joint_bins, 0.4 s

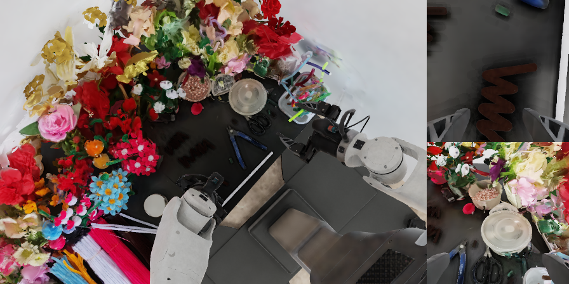R joints -137 -78 86 -108 7 4 1, 251 -183 165, 79 15 -59, 15 -99 -5, 82. L joints 50 -61 8 -70 -20 29 -22, 294 79 30, 1 -24 -97, -100 -6 0, 47. Camera 305 36 1269, 5 -5 -100, -75 -67 0

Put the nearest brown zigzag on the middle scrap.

128 128 128 128 128 128 128 255 130 124 128 135 128 125 129 145
